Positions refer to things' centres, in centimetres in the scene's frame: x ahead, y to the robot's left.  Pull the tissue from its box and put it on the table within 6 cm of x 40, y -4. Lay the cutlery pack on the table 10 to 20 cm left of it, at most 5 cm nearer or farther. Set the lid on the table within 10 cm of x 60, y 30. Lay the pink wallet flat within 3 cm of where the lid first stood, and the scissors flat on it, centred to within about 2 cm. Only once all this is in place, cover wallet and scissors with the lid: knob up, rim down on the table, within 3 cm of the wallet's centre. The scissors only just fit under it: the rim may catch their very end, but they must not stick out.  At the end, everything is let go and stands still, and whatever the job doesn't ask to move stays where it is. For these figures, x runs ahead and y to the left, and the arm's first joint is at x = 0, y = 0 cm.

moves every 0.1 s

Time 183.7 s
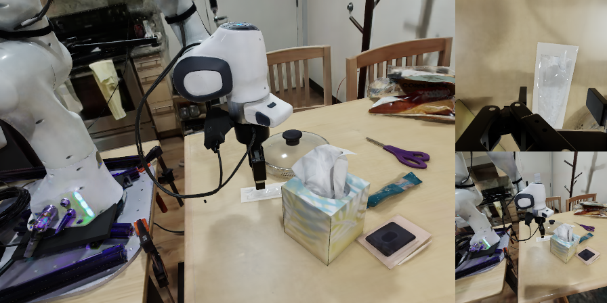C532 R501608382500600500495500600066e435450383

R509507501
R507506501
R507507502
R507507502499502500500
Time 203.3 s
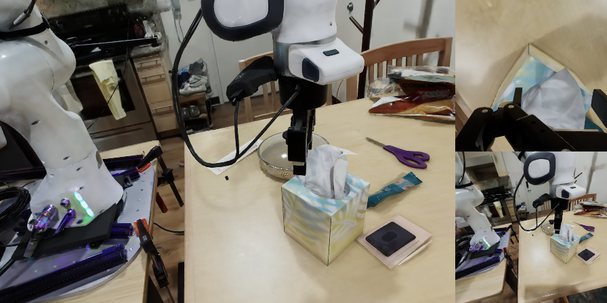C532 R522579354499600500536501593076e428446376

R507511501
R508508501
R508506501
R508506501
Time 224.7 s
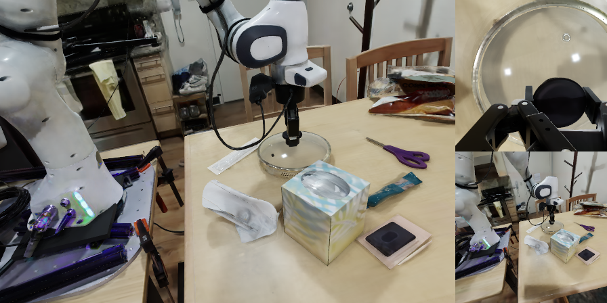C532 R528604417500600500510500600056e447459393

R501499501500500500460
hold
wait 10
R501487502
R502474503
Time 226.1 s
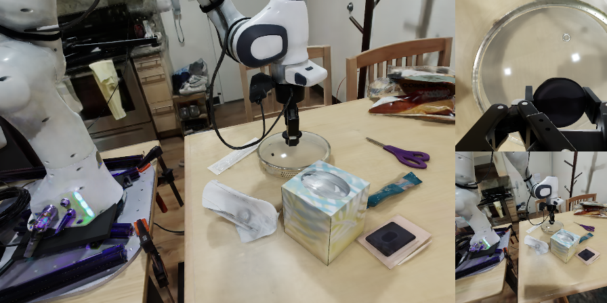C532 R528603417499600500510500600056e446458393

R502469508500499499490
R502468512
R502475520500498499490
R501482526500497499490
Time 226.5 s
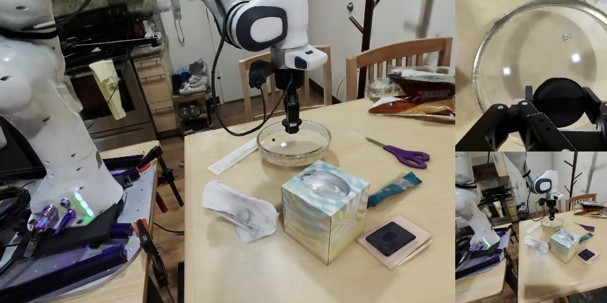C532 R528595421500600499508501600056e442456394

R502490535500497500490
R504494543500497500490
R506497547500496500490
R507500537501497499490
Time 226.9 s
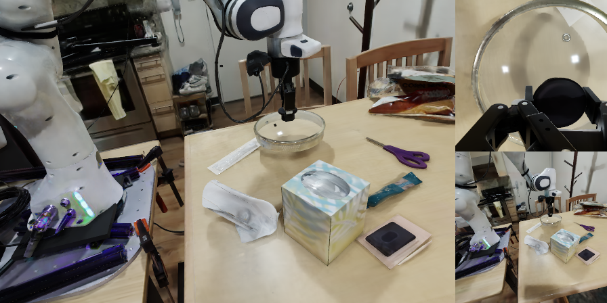C532 R528592433500600499504501600056e441456397

R509503537501497499490
R510504538500497500490
R511504542500497500490
R511508547500497500490
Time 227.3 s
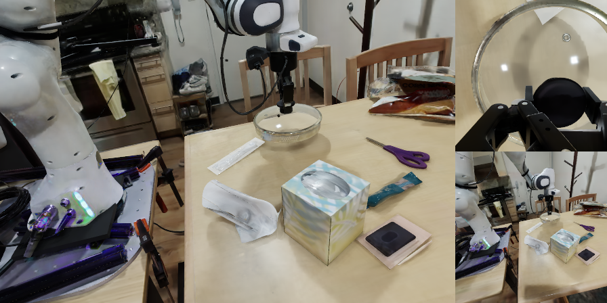C532 R529591444500600500500500600056e443458401

R511511550500496500490
R510513541
R511518538500497500490
R511520534
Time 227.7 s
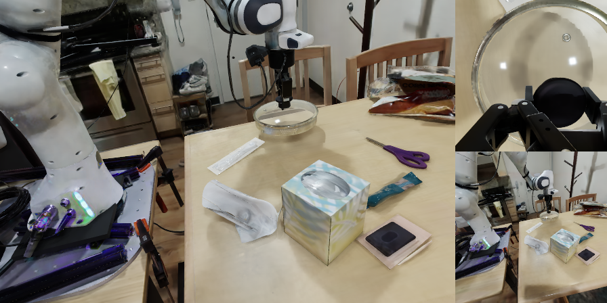C532 R529593457500600499496501600056e446462406

R511520529501498500490
R510521525
R509521521501498500490
R508519517
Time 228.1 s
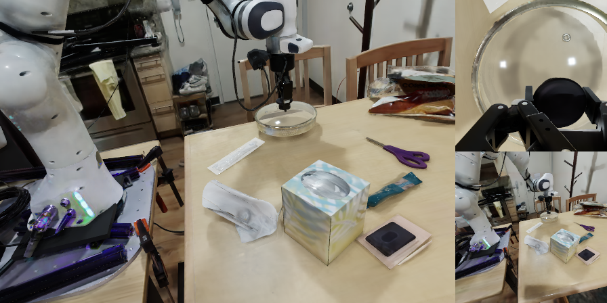C532 R530598463499600499494501600056e449466409

R507518512
R507517509
R506516507
R506514506
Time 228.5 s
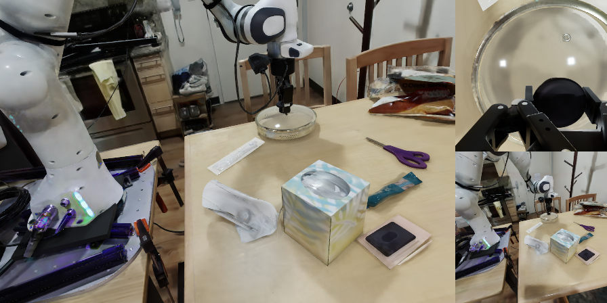C532 R530602464498600499493501600056e451469410

R506511506
R507508507
R507506507501500498533
R507506506501500498533
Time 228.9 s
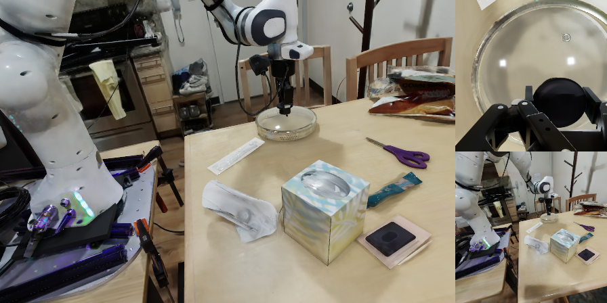C532 R531602465498600499493501600059e452470411

R506506506501501498533
R503508504501501499525
R500510502501500499517
R500511502501500499509
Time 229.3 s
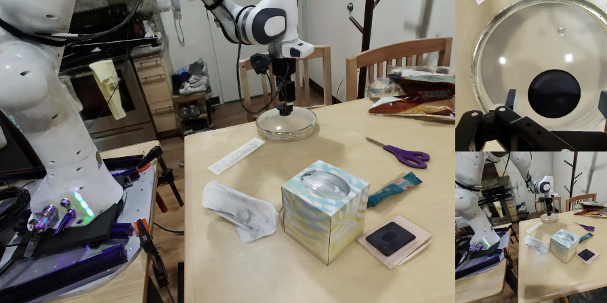C532 R532602466500600499493501600088e452470411

R500509501
R500506501
hold
hold
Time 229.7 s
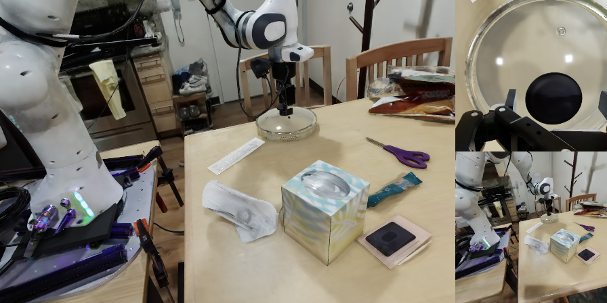C532 R532605466500600500493500600088e453471411

R500497499
R500497499
R499498498
R497498497
R494498495
R493498495
R492498495
R493497496
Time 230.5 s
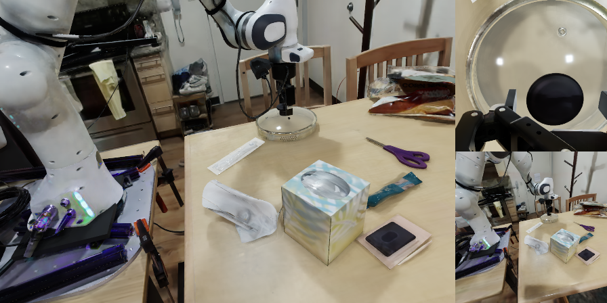C532 R532605466500600500493500600088e453471411

R494496496
R494496496
R495497496
R495497497
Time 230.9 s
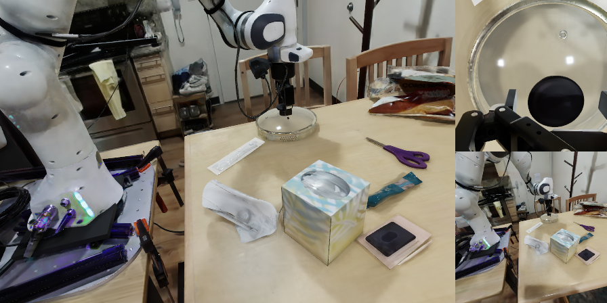C532 R531605465500600500493500600088e452470411

R497498498
R498499499
hold
hold
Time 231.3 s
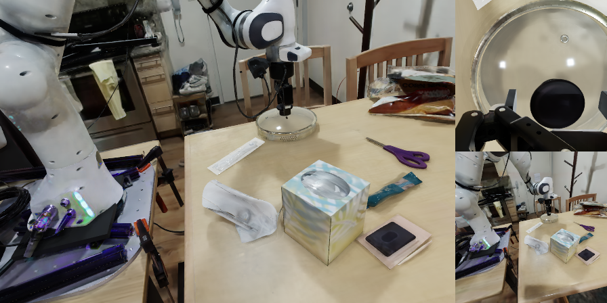C532 R530604465500600500493500600088e451469410

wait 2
R501490499
R500480498
R497475494500502501500
R493475489500503501500
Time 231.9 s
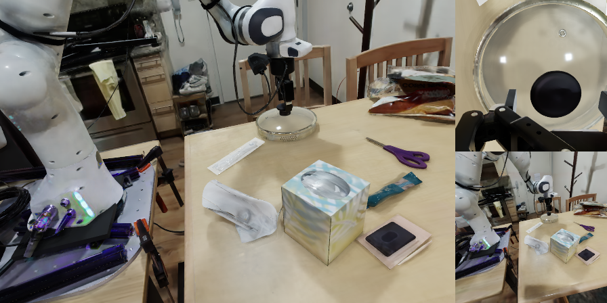C532 R532600465502600501494499600088e450467409

R487480481499505502500
R482485476499506503500
R477489467499508503500
R474492460499509503500
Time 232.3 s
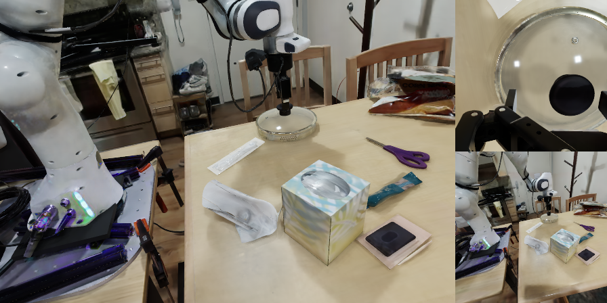C532 R528596457502600499499501600088e446462406

R474493459500510502500
R475494457501510501500
R475494457501511501500
R475494457501511501500
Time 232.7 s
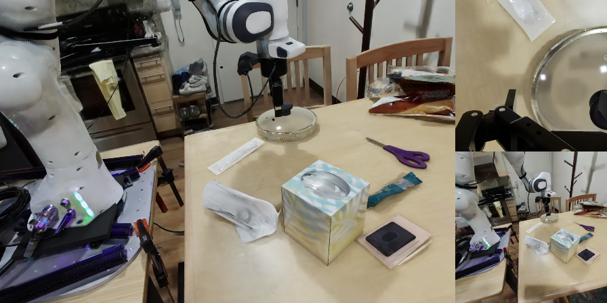C532 R522595444500600498508502600088e441457401

R475493457502511500500
R475492457502511500500
R476492457502512500500
R476492457502512500500
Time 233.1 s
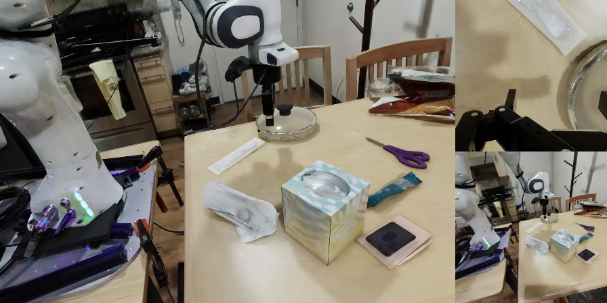C532 R515595431500600498518502598088e435452396

R477492457502512500500
R477492458501511500500
R477492458501511499500
R478491459502511499500
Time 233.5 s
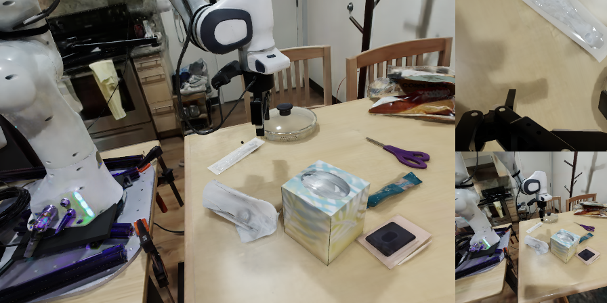C532 R508594417499600498527502596088e429448391

R478491459502512499500
R478491458502512499500
R479491458502512499500
R479492459502511499500
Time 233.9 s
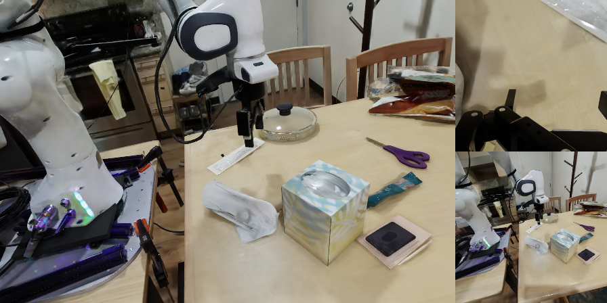C532 R501593404499600498537502593088e423445387

R480492459502511499500
R480491459502511499500
R481491459502511499500
R482491459502510499500
